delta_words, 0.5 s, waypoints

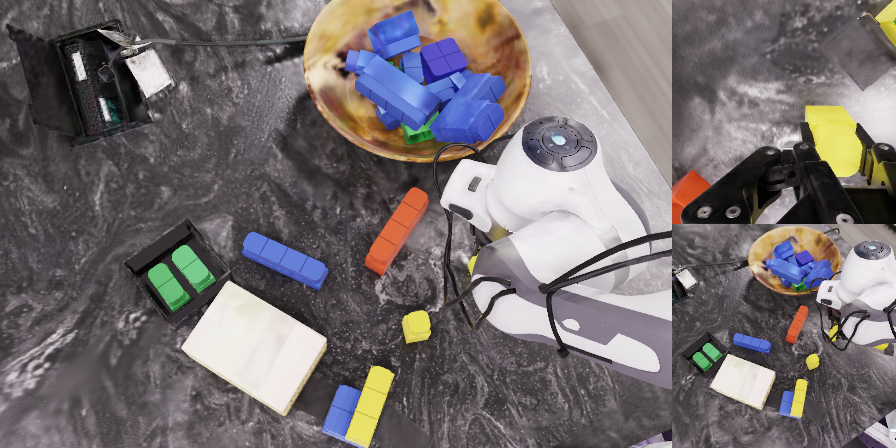R 212 896 306, 0 100 -1, 26 -1 -96, 31. Camera 930, 0 92 38, 100 0 0

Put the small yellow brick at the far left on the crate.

R left 92 up 81 near 42 tipaway 1 cw 16 close 31
